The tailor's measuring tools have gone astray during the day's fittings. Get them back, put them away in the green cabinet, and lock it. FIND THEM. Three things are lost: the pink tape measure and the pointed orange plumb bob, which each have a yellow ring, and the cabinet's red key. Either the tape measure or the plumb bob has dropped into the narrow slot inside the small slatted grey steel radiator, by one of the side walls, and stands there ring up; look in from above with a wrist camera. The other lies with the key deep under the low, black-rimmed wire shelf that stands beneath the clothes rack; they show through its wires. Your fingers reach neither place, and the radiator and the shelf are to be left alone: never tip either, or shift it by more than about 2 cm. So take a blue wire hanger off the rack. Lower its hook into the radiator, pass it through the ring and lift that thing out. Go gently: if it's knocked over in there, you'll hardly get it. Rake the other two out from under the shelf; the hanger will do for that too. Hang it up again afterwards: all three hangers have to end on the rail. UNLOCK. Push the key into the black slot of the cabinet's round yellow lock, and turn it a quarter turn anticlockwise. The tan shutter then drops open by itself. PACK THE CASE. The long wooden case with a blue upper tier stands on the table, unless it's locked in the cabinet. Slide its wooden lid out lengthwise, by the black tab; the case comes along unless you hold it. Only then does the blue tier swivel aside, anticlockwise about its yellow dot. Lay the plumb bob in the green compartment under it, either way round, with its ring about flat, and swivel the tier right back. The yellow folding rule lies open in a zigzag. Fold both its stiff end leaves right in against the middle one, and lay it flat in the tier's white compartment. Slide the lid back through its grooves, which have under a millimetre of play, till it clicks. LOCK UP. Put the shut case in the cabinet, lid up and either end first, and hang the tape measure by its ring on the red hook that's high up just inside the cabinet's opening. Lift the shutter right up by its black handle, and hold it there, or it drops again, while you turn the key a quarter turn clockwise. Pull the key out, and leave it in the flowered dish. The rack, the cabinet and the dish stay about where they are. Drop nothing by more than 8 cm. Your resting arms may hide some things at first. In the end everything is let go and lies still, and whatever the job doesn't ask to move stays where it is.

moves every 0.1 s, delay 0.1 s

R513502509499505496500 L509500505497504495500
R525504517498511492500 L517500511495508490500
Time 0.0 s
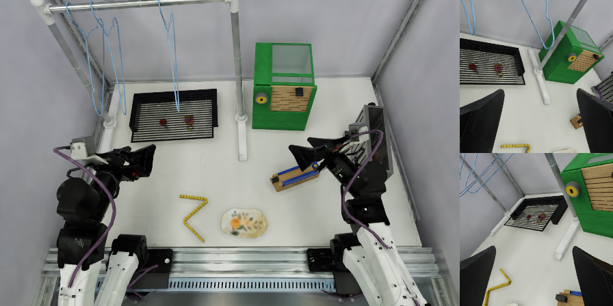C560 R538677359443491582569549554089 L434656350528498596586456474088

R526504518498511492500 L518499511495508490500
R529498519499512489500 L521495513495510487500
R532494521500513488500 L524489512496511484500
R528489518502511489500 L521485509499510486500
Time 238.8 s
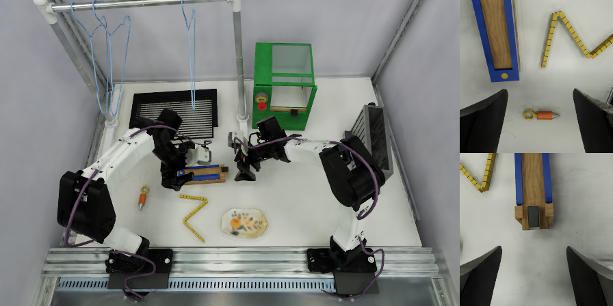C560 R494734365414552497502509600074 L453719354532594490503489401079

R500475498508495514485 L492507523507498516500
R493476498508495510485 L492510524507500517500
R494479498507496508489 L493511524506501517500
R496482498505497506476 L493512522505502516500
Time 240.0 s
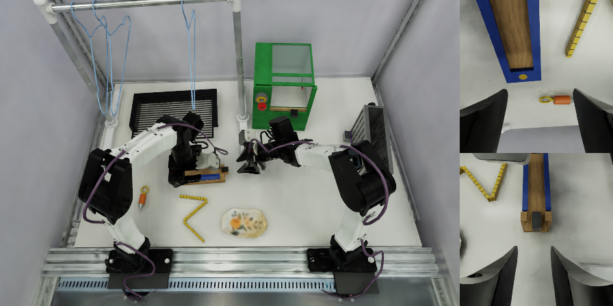C560 R495727365408539497497500600037 L449728361500600492501492400079

R500503499 L498497514505500503500
R500503500 L499498513505500503500
R500502500 L499498512504500503500
R501502500 L499499510504500502500
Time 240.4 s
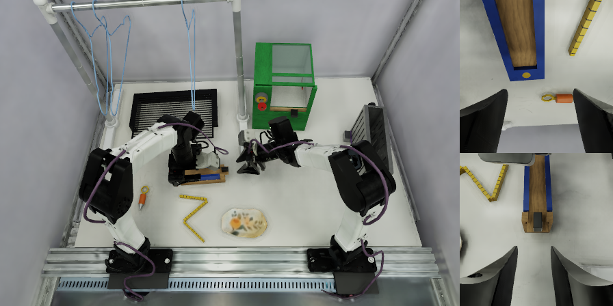C560 R495727365408539497497500600037 L448728363499600494501494400079

R501502500 L499500507
R501502500 L500500503
R501502501
R501502500
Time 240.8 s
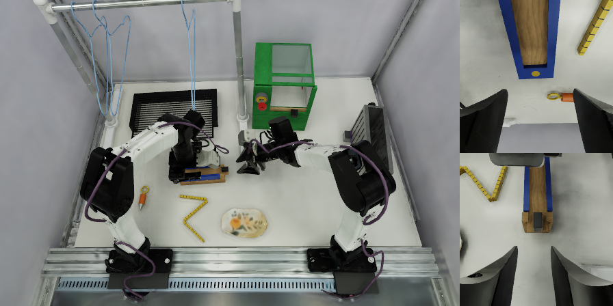C560 R495727365408539497497500600037 L448728365497600497501497400079

R501502500
R501502500
R501502501
R490502501 L499513500499499500500
R482502502 L499524500499498500500
R480501502 L498527499
R478501506 L497530497
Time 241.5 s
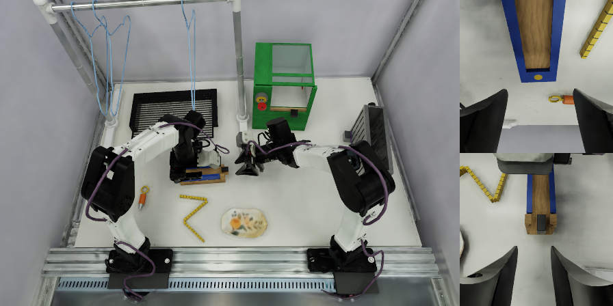C560 R493728363408540495495501600037 L449730366498600498501498400079

R479498512 L497526496
R482495515502502502500 L498519497
R482496514502502503493 L498514496499499500487
R483497513502502503493 L497509496499499500487
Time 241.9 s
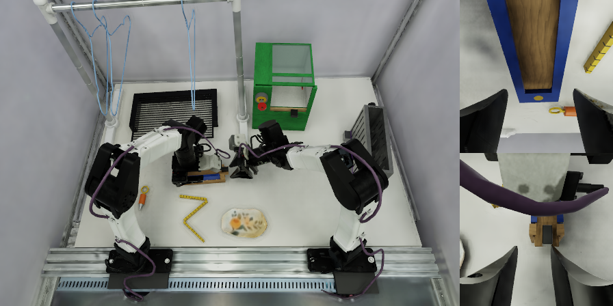C560 R489729362409541494495503600036 L449736366498600497502497400078

R486497512502502503495 L496507495499499501490
R485497512502502502500 L496507493
R485497511502502502500 L496506493
R483497511503501503500 L496505494
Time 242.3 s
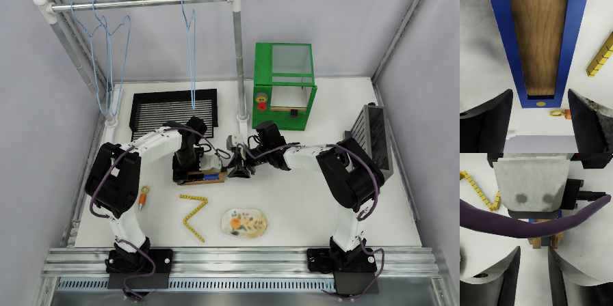C560 R487731363409541494495504600030 L449737366498600498502498400067

R485497510503501503500 L497502497499500501460
R488497511503501503500 L498501498499500500460
R490497512503501503495 L499501499499500500460
R491497511503501503495 L499500499499500500460
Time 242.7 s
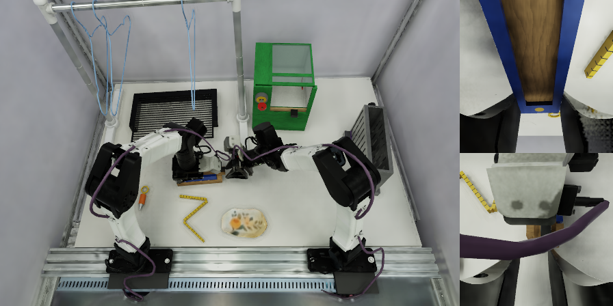C560 R485732363409542494495504600030 L448738365498600498503498400044

R491497511503501503500 L499500499499500500460
R491495510502501504500 L499500499499500500460
R491494510502501504500
R491494509502501504500
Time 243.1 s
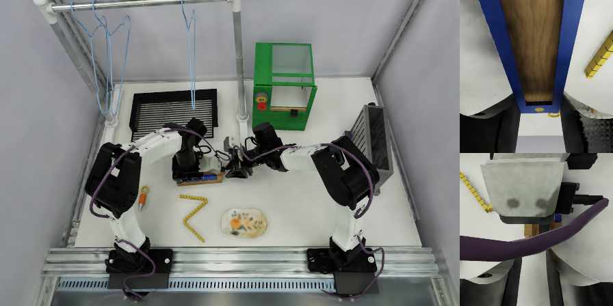C560 R485733363409542495496503600026 L448738365498600498503498400044

R491494509503500503475
R491494509503500503475
R492494507502500503484
R493493505502499503500
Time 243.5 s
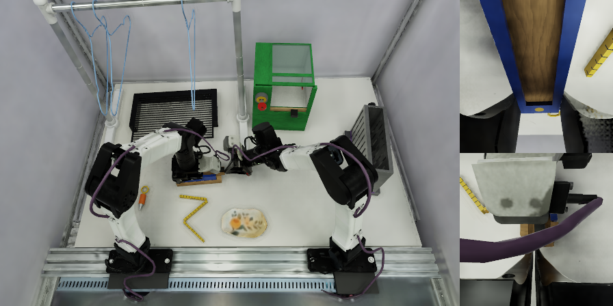C560 R484734364409542496497503600000 L448738365497600497503497400044

R494492504503499503500 L502501499
R495492503503499503500 L503500499
R496493502503499503500 L503500499
R496493502503499502500 L503500499
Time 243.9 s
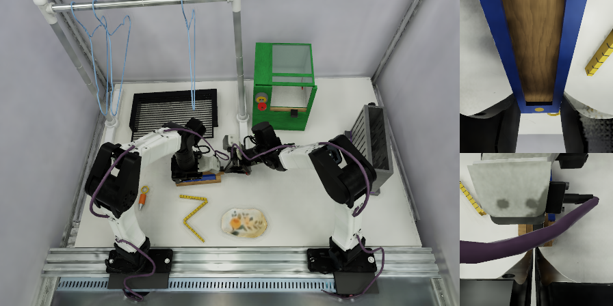C560 R484734365409541496497504600000 L447738365497600497504497400044

R496493502502499502500 L503501499
R497494501 L503501500
R497495501 L503500500
R498495500 L503501500
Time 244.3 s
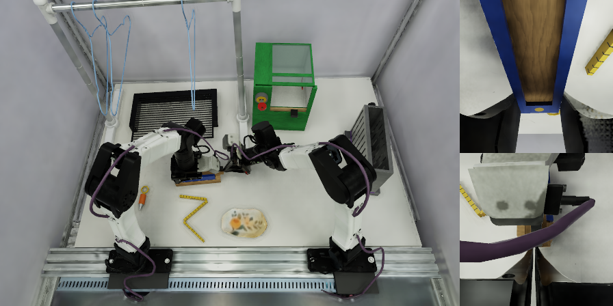C560 R483733365409540497498503600000 L447738365496600497504497400044

R498496500 L503501500
R498496500 L503501500
R498497499 L503501500
R498497499 L503500500
R499497499 L503500500
R499497499 L503500500
R499497499 L503500500
R499497499 L503500500
R499497499 L503500500
R499497499 L503500500
R499497499 L503500500
R499497499 L503500500
R499498499 L502500500
R499498499 L502500500
R499498499 L503500500
R499498500 L502500499
R499498499 L502500500
R499498499 L502500500
R499498500 L503500499
R499498500 L502500499
R499498500501499501514 L502500500
R499498500501500501513 L502501499
R499498500501500501512 L503500499
L503500500
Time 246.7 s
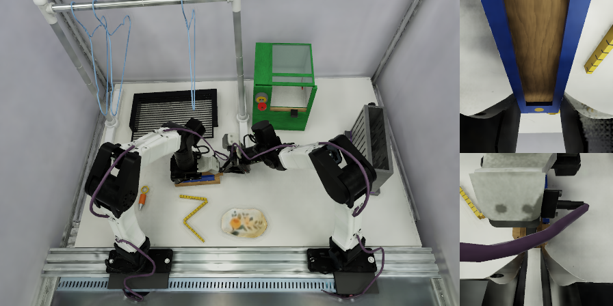C560 R483732366408539497497501600013 L447738365496600496503496400044

L503501500
L503500500
R501501499500500499513 L503500500500500499519
R501501499500500499513 L503500500500500499519
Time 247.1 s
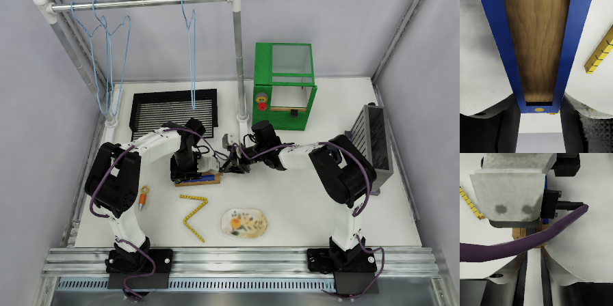C560 R483732366408539497497501600015 L446738365496600496503496400044

R501501499499500499510 L503500500500500499518
R507508501497503496500 L497498503
R514514505495505494500 L492497505503499503500
R514514505495505494500 L492497506503499503500
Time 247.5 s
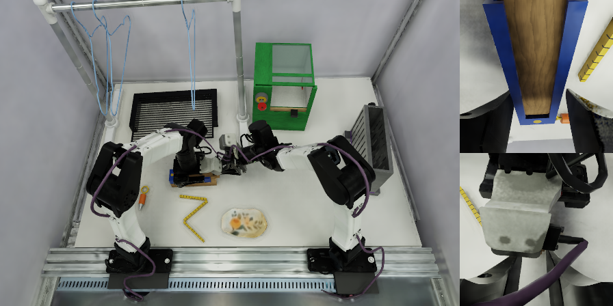C560 R479729364407535493492497600026 L450739364500600494502494400062

R513513503495505494500 L493497505503499503500
R519509502496504495500 L493488504503499503500
R522504501497503495500 L494482504502499503500
R524500499498502496500 L495477503
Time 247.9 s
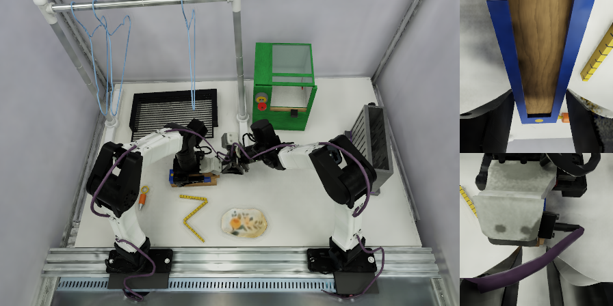C560 R482729366407537495495500600026 L449739364499600495502495400062

R519502496498501497500 L497478503
R516505492497499497500 L496478501
R514510489496498497500 L496479498
R514510487496498497500 L496477499
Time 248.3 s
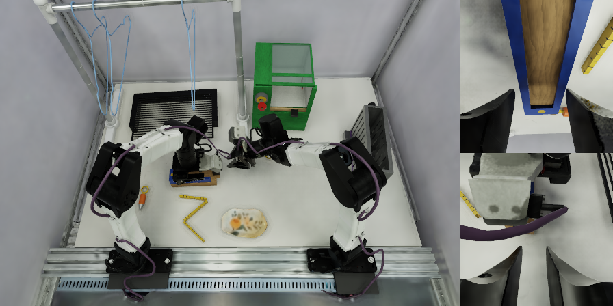C560 R487726369407537500498497600026 L449736365498600495502495400062

R513508487496497498500 L497477500
R513506488496498499500 L497477501
R513506489496497499500 L497478500
R512506489496497499500 L497479500
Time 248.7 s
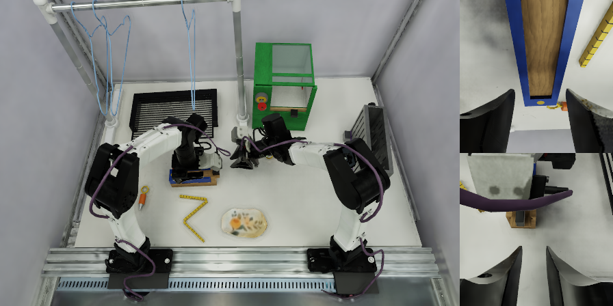C560 R490725369408538499498498600026 L449733365497600495502495400062

R509508488496497499500 L497481500
R506508488496497499500 L497484500
R503509488497497499500 L497486500
R503509488497497499500 L497487500
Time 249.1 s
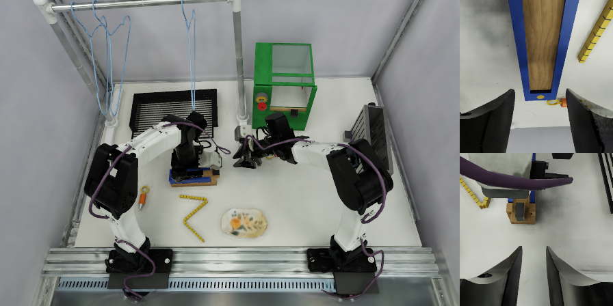C560 R492724369408539499498498600026 L449731365497600495502495400062

R503509488497497500500 L497487500
R503509489496498500500 L497487500
R503508490497498500500 L498488501
R501504494 L499492501
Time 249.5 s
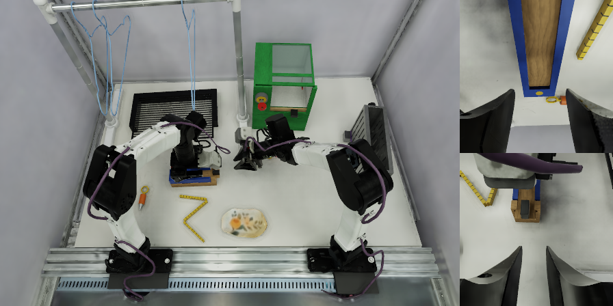C560 R493726367408539497497500600026 L449729365497600496502496400062

R500502497 L499498500
L498502499
L499502500
L499502500
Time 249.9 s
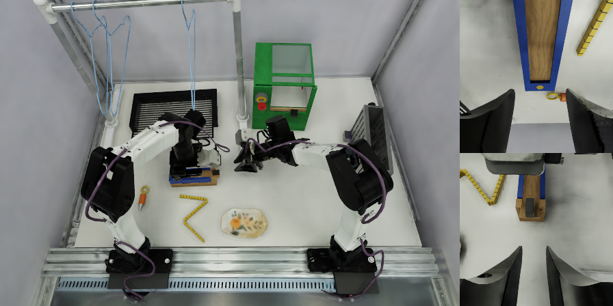C560 R493727365408539496496501600026 L449727365498600497502497400062

L499502500
L499502500
L500502500
L500502500
L500502500
L500502500
R494500503501502500500 L491507498500501500505
R489500505502504500500 L482512497500502500505
R485501504502504500500 L476516495500503500509
R483503502501505500500 L477516495501504500505
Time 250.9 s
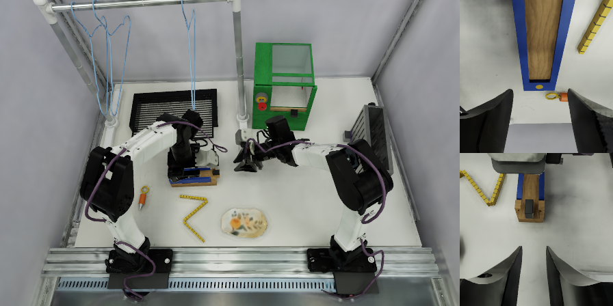C560 R492726366408538497496500600026 L445729364497600495504495400067

R486505502500504499500 L487509500503505499500
R487507502499505499500 L495510502503505498500
R488509503499505498500 L498511503503504498500
R488510502498505498500 L499512501502503499500
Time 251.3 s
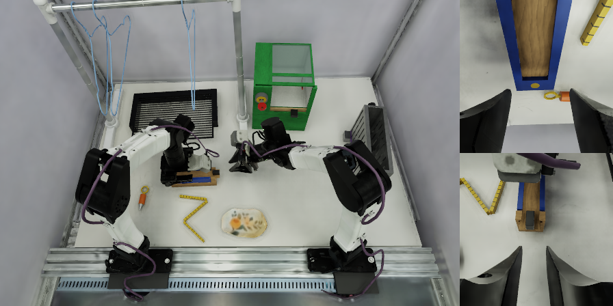C560 R488725365407537498497498600026 L440733363496600495503495400071

R489512500497504498500 L499512501502503499500
R490514500497504497500 L500511501502503499500
R491515500497504497500 L500513501502503499500
R491515499497504497500 L500513500
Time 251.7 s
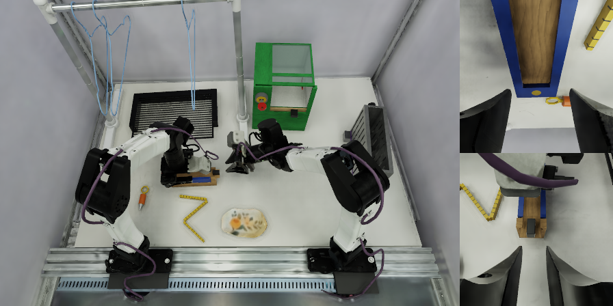C560 R485725364407536499498498600026 L440735363497600496502496400071

R493515499497503497500 L500510500
R496515499497503497500 L500508500
R497514500497503497500 L500506499500502500495
R498513501497503497500 L499506498499502500495
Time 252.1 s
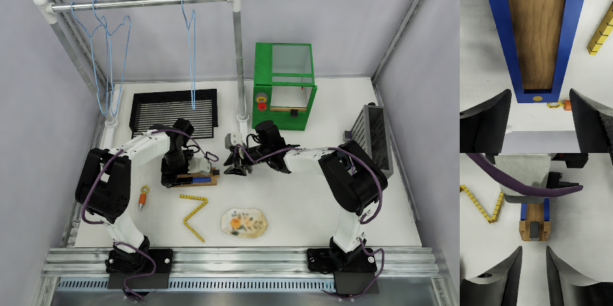C560 R484726363407537498497499600026 L440737364498600497501498400070

R497512501497503497500 L499506498
R497511502498503497500 L499506498
R497511502498503497500 L499506498
R497511502498503497500 L499505498
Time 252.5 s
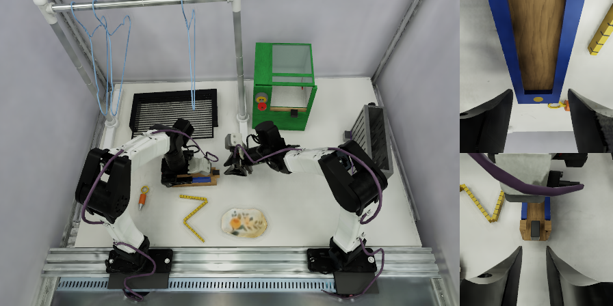C560 R484727363407537498498499600026 L440737364498600498500498400066

R498510502498502498500 L500503499
R499506503 L500502499
R499501503 L500502499500500500460
R499497503 L500502499500500500460
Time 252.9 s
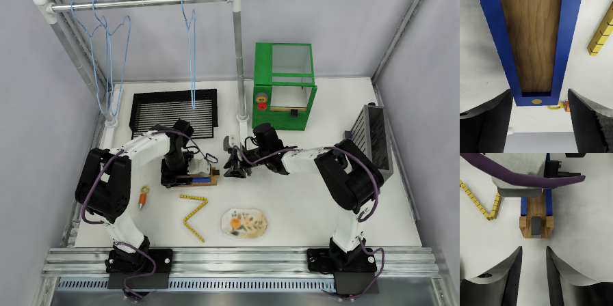C560 R484730363408540499499502600026 L440738364498600497499497400061

R499496502 L500502499499500500460
R499497501 L500501499499499500460
R499497501 L500501499499499500460
R499497501 L500501499499499500460
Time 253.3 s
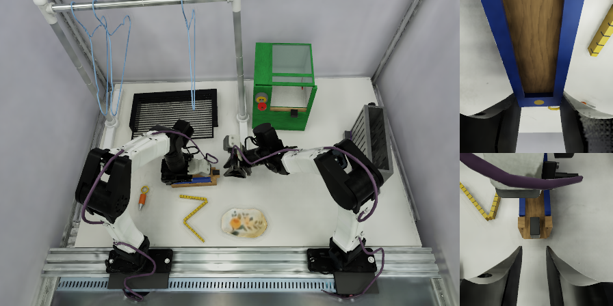C560 R484730363408540499500501600026 L440738364498600498499498400044

R500498501
R500498501
R500497501
R500498501
R500498501
R500498501
R500498501
R500498501
R500498501
R499498501
R499498500
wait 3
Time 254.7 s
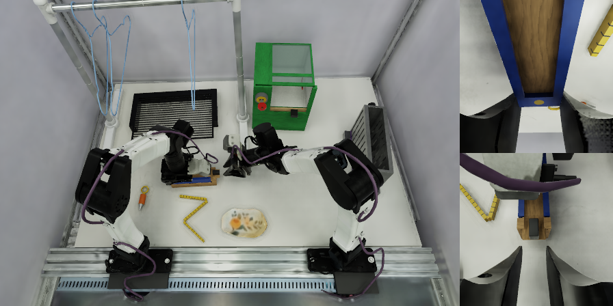C560 R483729363408539500500501600026 L440738364498600498499498400044

R496500500
R492500501
R488500501
R485503499
R484507496
R485509497
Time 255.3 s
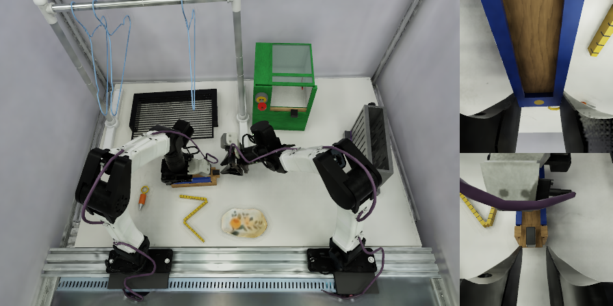C560 R481728364407538499499500600026 L440738364498600498499498400044

R489508500
R490506502500501499500
R490506502
R490506501
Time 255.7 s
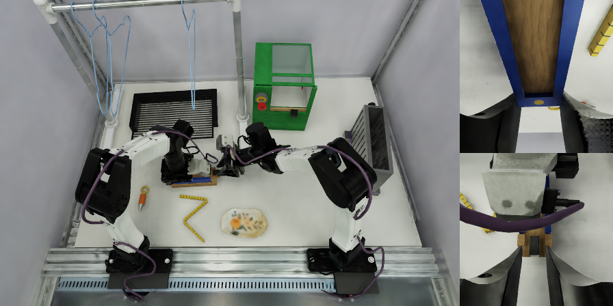C560 R478728363408538497497501600026 L440738364498600498499498400044

R491507500
R494508500
R496509501
R497510501
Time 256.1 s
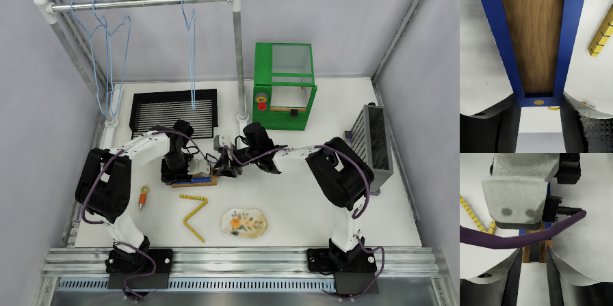C560 R476729363407538497496500600026 L440738364498600498499498400044

R497510501
R498509500499501498500
R498509500
R498508500
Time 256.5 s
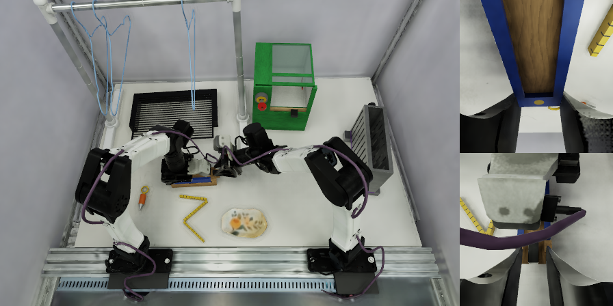C560 R476729363407538497497500600026 L440738364498600498499498400044

R498508499
R499508499
R499507499
R499505499
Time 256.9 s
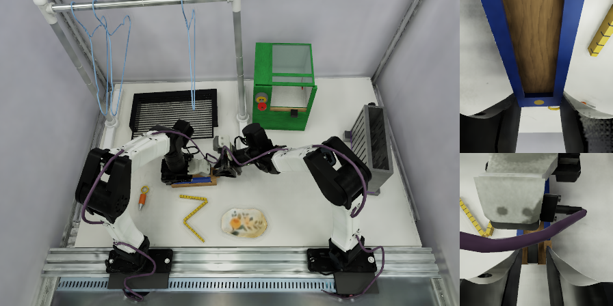C560 R475730363408538497497500600026 L440738364498600498499498400044

R500503500
R500502500500501499474
R500502500500501499474
R500501499500501499484
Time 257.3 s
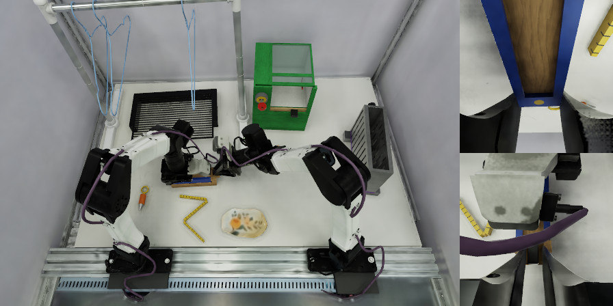C560 R475731363408539497497501600014 L440738364498600498500498400044

R501501500500501499490
R501502500500500500490
R500501499500500500490
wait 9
R505501498500499500490
R510501496500498500490
R515502496
R520502496
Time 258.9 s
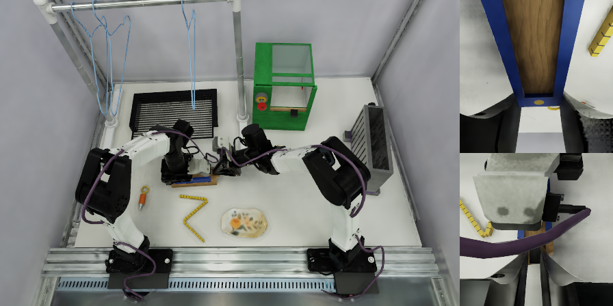C560 R475731363408539497497500600012 L440738364497600498500498400044

R527502496498498499490
R533503494497497498490
R539503494496497498490
R540503493496497498490
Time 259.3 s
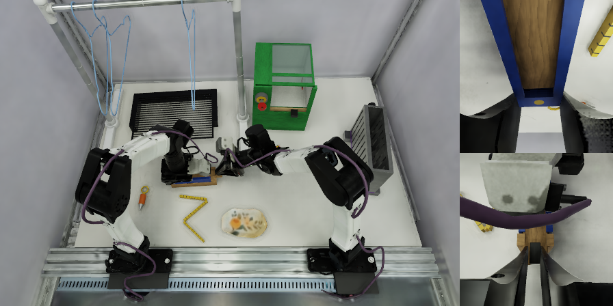C560 R477731363407538497496498600012 L440738364498600498500498400044

R539503492496498498490
R538504492496498498490
R538504491496498498490
R538504491496497498490
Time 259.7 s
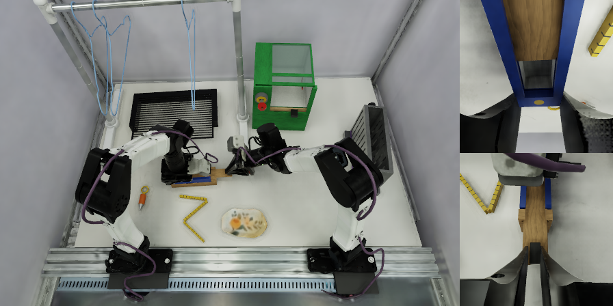C560 R486731364407538497496499600012 L440738364498600498500498400044

R538504490496498498490
R539504490495498498490
R537503491495499498490
R535503491495499498490
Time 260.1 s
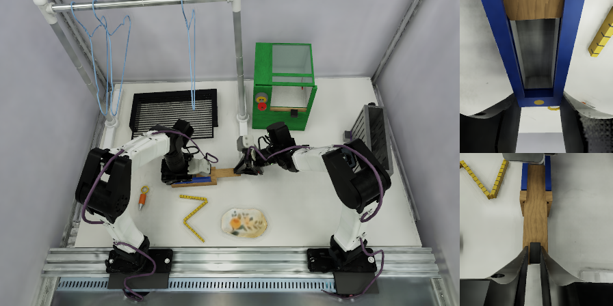C560 R494731364408538497496499600012 L440738364498600498500498400044

R529503491496499499490
R526501492497500499490
R524501493497500499490
R525500495497501499490
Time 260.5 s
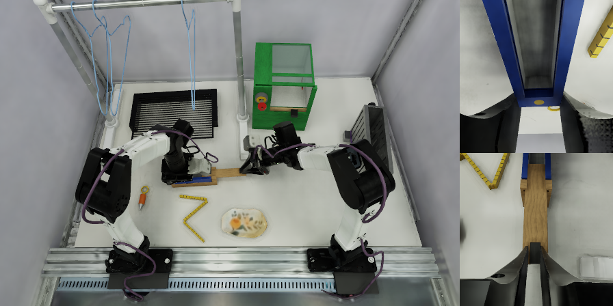C560 R498731364408538496496499600012 L440738364499600497500497400044

R526500496497501499490 L498501499
R527500497497502499490 L497501499
R525499498 L497501499
R520498497 L497501499
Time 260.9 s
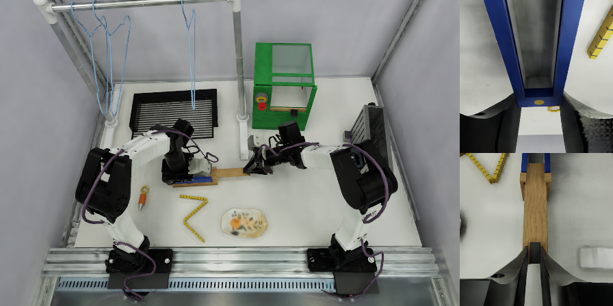C560 R502732364408538496496500600012 L441738364499600497500497400044

R517498497 L497501499
R513497497 L497501499
R512497497 L497501499
R511497497 L497501499
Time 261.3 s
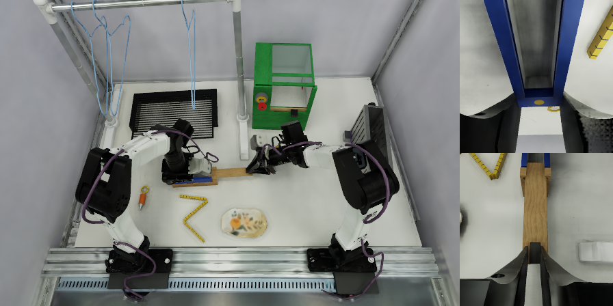C560 R504732364408538496496500600012 L441738364499600497500497400044

R511497497 L497501499
R509498497 L497501499
R505498497 L497501499
R502498498 L497501499
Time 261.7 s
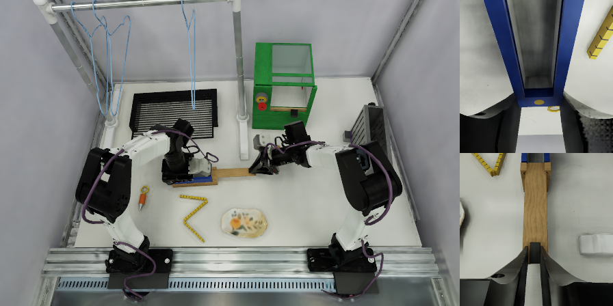C560 R506732364408539497498502600012 L441738364499600497500497400044

R500499498 L497501499
R499499499 L497501499
R498499499 L497501499
R498499499 L497501499
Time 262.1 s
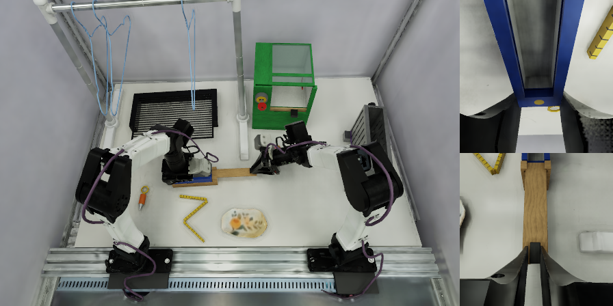C560 R507732364408540498498501600012 L441738364499600497500497400044

R498499499 L497501499
R499499499 L497501499
L497501499
R501499499 L497501499
R502499499 L497501499
R502499499 L497501499
R501499499 L497501499
L497501499
L497501499
L497501499500492502490
L497501499500484502490
L497501499500476502490
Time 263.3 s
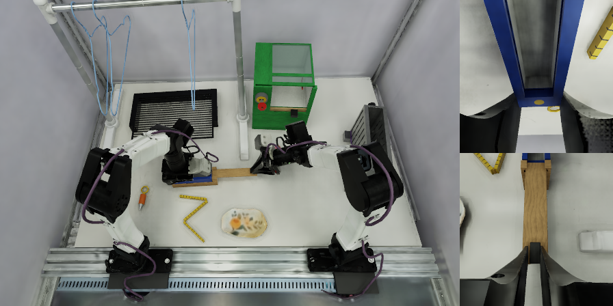C560 R507732364408540498498501600012 L441738364499600497502497400044

L497501499500472502490
L497501499500470502490
L497501500501468502490
L497501500501468502490
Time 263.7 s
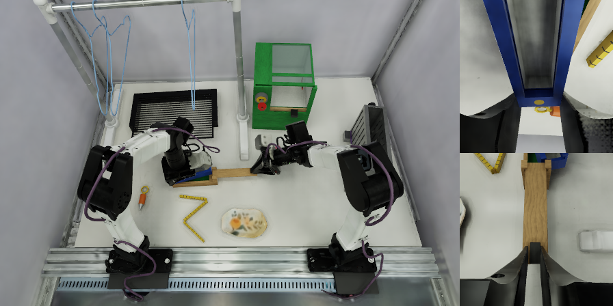C560 R508732364408540497498501600012 L441738364499600496526497403044

L497501500501467502490
L497501501501468502490
L497501501501467502490
L496501501501468502490
